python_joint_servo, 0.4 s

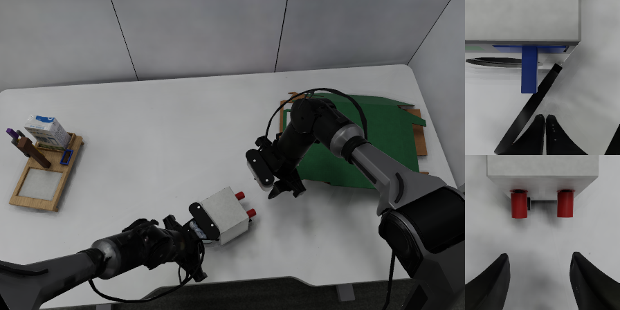R joints 22 111 -82 22 70 -105, 307 -102 111, -18 33 -93, 88 48 0, 45. L joints -47 96 -42 -10 22 21, 193 53 44, 15 -29 -94, -88 -47 1, 0. Camera 12 -15 845, 45 -2 -89, -5 -100 0
right.servo_j([0.387, 1.936, -1.424, 0.381, 1.218, -1.832])
right.gripper.move(0.045)
left.servo_j([-0.815, 1.678, -0.727, -0.175, 0.375, 0.361])
left.gripper.move(0.000)

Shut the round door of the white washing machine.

right.gripper.move(0.046)
left.servo_j([-0.713, 1.765, -0.869, -0.224, 0.430, 0.506])
